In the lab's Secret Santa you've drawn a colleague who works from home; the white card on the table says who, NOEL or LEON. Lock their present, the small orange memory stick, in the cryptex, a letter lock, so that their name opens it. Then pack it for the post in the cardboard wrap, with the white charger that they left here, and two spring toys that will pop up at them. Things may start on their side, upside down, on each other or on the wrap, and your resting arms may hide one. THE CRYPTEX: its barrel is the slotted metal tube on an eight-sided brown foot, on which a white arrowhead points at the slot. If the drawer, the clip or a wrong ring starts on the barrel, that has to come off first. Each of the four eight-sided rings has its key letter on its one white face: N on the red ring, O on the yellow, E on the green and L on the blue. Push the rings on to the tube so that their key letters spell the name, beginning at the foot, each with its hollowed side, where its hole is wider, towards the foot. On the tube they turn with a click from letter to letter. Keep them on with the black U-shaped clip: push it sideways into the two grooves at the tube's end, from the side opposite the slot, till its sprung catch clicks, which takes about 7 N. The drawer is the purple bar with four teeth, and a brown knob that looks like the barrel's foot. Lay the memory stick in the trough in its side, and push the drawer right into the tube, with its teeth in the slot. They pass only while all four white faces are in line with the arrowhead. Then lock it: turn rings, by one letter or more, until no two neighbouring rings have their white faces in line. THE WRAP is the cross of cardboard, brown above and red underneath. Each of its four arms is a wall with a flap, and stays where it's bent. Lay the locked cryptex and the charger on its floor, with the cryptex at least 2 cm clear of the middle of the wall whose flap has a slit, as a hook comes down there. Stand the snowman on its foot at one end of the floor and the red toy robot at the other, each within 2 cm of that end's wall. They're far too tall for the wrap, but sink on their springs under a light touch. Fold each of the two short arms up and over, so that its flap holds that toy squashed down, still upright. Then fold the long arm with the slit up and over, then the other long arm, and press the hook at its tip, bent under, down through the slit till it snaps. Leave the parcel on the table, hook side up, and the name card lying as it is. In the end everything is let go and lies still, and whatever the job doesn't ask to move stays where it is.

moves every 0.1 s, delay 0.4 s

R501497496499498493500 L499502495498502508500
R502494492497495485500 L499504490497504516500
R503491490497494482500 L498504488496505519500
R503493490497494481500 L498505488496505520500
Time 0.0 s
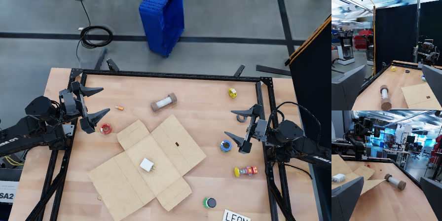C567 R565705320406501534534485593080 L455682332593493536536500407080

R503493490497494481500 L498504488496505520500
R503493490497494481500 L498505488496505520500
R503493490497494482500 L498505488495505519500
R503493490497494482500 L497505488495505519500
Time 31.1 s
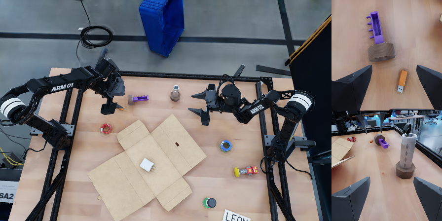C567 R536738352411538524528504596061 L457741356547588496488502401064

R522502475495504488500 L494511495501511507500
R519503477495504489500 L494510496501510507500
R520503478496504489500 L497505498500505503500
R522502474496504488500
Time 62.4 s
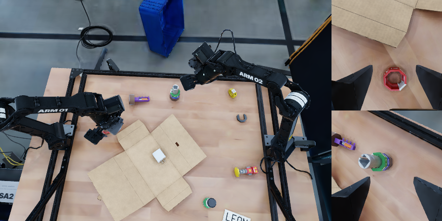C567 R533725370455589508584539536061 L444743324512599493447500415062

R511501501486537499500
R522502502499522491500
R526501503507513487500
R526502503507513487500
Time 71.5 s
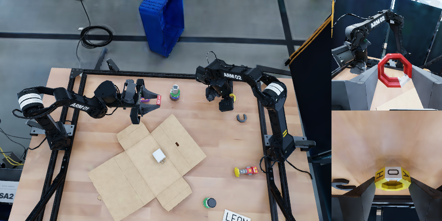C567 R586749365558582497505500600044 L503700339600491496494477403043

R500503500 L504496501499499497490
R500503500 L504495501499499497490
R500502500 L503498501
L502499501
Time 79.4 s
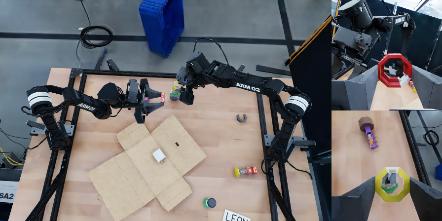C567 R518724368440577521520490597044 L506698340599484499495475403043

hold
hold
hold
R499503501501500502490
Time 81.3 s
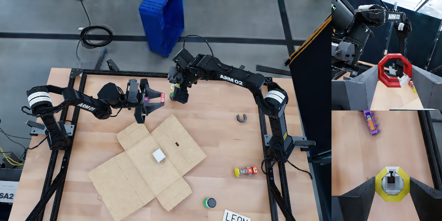C567 R516733369458590508520501598044 L506698340599484499495475403043

R500505500
R500506500
R500505500
R500504500
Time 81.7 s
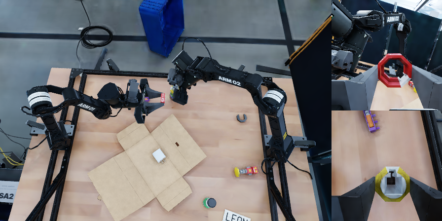C567 R517736368458590508519501598044 L506698340599484499495475403043

hold
hold
hold
hold
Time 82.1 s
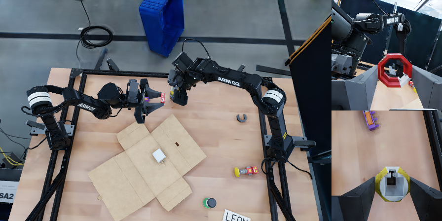C567 R517738368458590508519500598044 L506698340599484499495475403043

hold
hold
R500500500500500501519
R500500500500500501519
R500500499500500500517
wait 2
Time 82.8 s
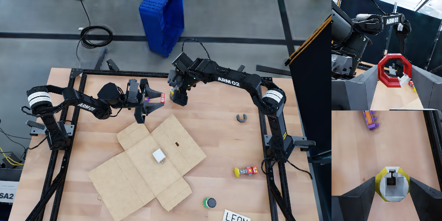C567 R517738368458590508519500598044 L506698340599484499495475403043

hold
hold
R500485500 L501499500
R500470499 L503499500
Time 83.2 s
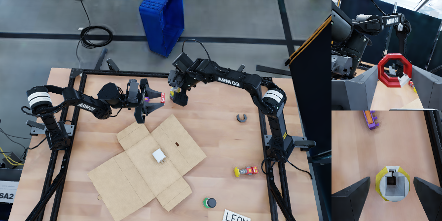C567 R517738368458590508519500598061 L506698340599484499495475403043

R501462499 L504499499
R501476498 L502499499
R500487496505496504500
R500490493509492509500
R500490491511490511500
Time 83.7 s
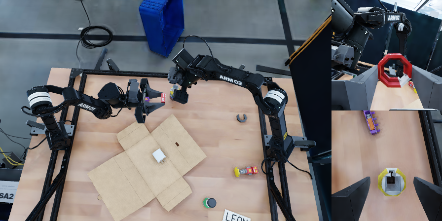C567 R517728368457590508519500598061 L506698340599484499495475403043

R500490490512489512500
R500492488512489511500
R500491488512489511500
R500490489512489512500
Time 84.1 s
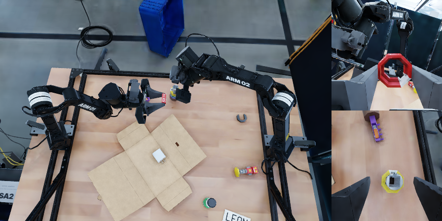C567 R517723366448584513511492599061 L507698339599484499495475403043

R500490488512489512500
R501491489512489512500
R500491488512489512500
R500490488513489512500
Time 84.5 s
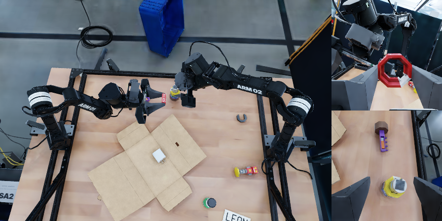C567 R516720362433572517498476597061 L507698339599484499495474403043

R500491489513489511500
R501491488512489511500
R501490488512489512500
R501491488512489512500
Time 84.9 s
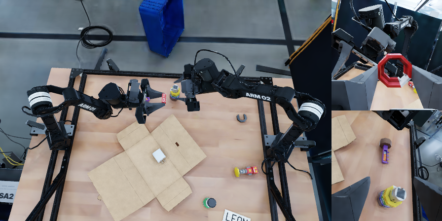C567 R516716357419557517489458590061 L507698339599484499495475403043

R500490488512489512500
R501490488512489512500
R501491489512489511500
R501490488513489511500
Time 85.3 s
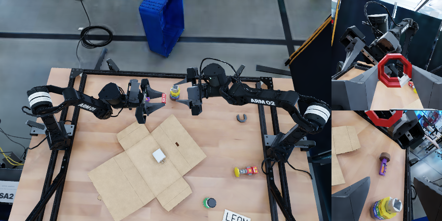C567 R516712353409540512484441579061 L507698339599484499495475403043

R501491488512489511500
R501491487512489512500
R501492488512489512500
R501491488512489512500
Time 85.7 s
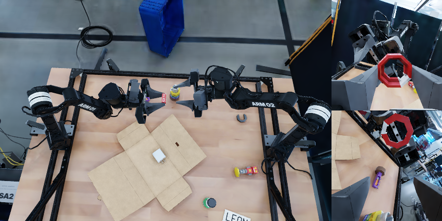C567 R516708348403524503484426565061 L507698339599484499495475403043

R502491488512489511500
R502491488512489511500
R501492488512489512500
R501492487512489512500
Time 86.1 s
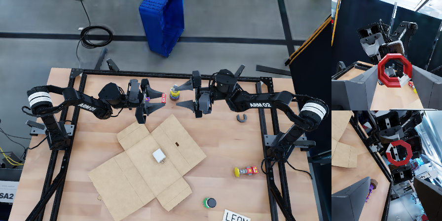C567 R516704344401508490488414549061 L507698339599484499495475403043

R501491488513489512500
R491494493508493507500
R482498498503498502500
R481499500
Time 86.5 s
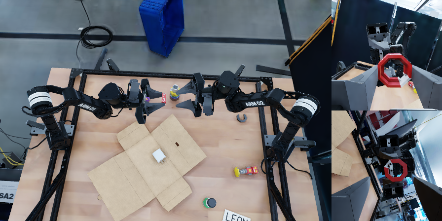C567 R516700339403494475497405533061 L507698339599484499495475403043

R489501500
R496499500 L505499500
L509499500
L510500500
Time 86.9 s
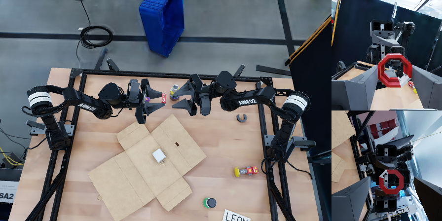C567 R511698337405491469501403525061 L507698339599484499495475403043

L508501500500499500490
L507501500
L506501500
L505500500
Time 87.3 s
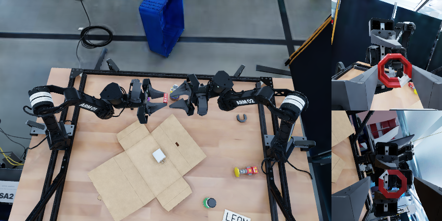C567 R510698337405491469501403525061 L509697339599484499495474404043

L505500500
L505501500
L503500500
hold
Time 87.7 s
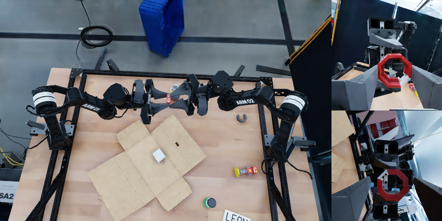C567 R510698337405491469501403525061 L512697339599484499495475403043

hold
hold
hold
R499500501499499501460
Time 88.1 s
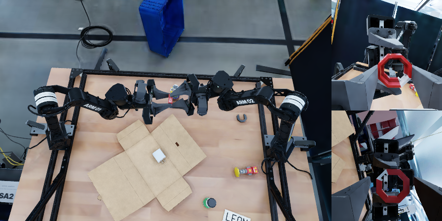C567 R510698337405491469501403525061 L513698339599484499495474403043

R498500502499499501460
R498500502499500500460
R500500501500500500460
R500500501500500500460
R500500500500500500460
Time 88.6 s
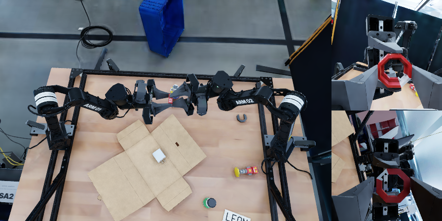C567 R510698338406490468502403526044 L513698339599484500496474403044

hold
hold
hold
hold
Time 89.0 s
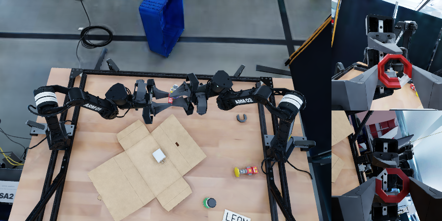C567 R510698338406490468502403526044 L513698339599484500496474403044

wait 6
L500500500500500500519
L501500500500500499519
L500501501500500500517
hold
hold
hold
hold
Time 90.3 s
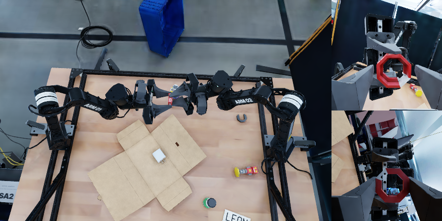C567 R509698338406490469502403526044 L513698339599484499495475403061

R508503503498502499490 L486506502
R516505506495503499490 L473511504501501501500
R518505506495504498490 L470511505
R510503506493506498490 L482517513504502504500
R504503505491508498490 L491523520506504508500
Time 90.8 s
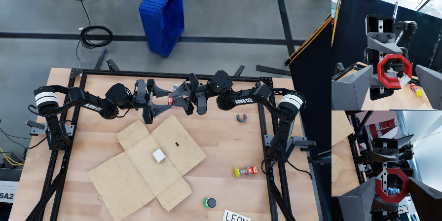C567 R510699338405490469501404526044 L511699339599484500496475403061

R501503504490508498490 L494524524507504509500
R501503505490508497490 L496525523507504508500
R501503505490508497490 L497526525507504508500
R501503506490508497490 L497526527507504508500
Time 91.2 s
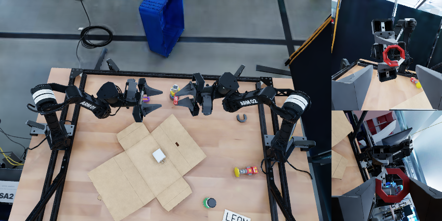C567 R515701341403490478501407536044 L503705345599489496494479402061

R500503504493505498490 L498516516505503505500
R500502504494505499490 L498516516505503505500
R500502506492507498490 L498521520506504507500
R500504507490508497490 L496526527507504508500
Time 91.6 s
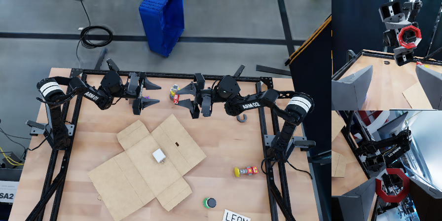C567 R515702342401492491503412548044 L501715354599501489489487401061

R500502504494505498490 L498516516505502505500
R501503504494505499490 L498516516505502505500
R500503505491506498490 L498521520505504507500
R500505507489508497490 L496527527507505509500
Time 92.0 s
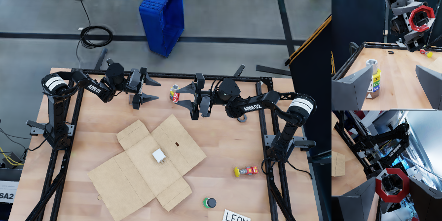C567 R515703344400494500505418557044 L500723362598510485485494401061

R500502504494505498490 L498517516504503505500
R501504505492507498490 L499505506
R501506508488510497490 L500500499
R500507510484513496490 L500500500
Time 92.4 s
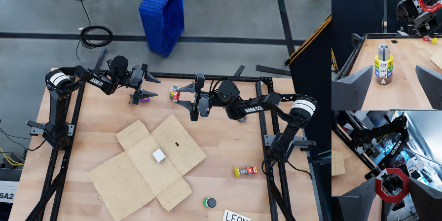C567 R515705346400498509508425565044 L499731370596520481481499402061

R500507510484513496490
R500507510485512496490
R500506511485512496490
R501507511484512496490
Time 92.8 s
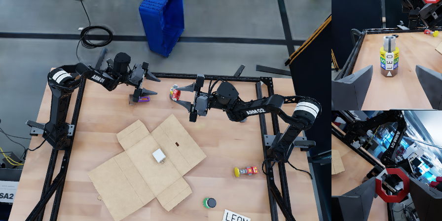C567 R516707349403504522514435574044 L499733371596521480480500402061

R501507510484513496490
R500506510484513496490
R500506509485512496490
R500507509485512496490
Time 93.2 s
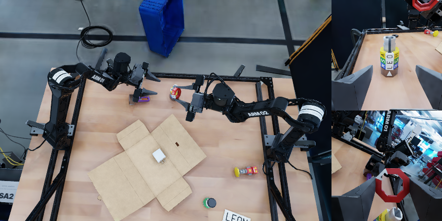C567 R516710353408516537524450583044 L499733371596521480480500402061

R501507510485512496490
R500506509484512496490
R501507510484512495490
R500507509485512496490
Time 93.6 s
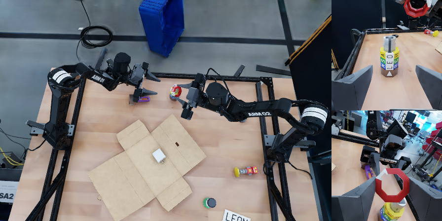C567 R516713357417530547537467587044 L499733371596521480480500402061

R501508510485513496490
R500507509484513496490
R500506509484512496490
R501507509485512496490
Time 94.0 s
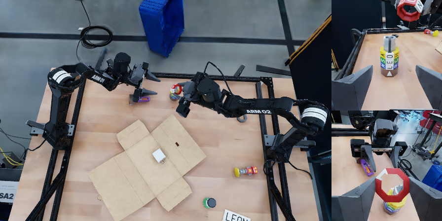C567 R517716360428546553551483584044 L499733371596521480480500402061

R501508509485512496490
R501507508486511496490
R500506506488509496490
R500505505490508497490
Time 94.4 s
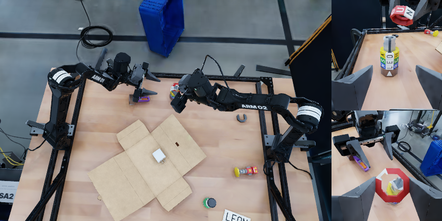C567 R517719364442562553567498575044 L499733371596521480480500402061

R500503503494505499490
R500502503495504499490
R500502503494504498490
R500502504493505498490
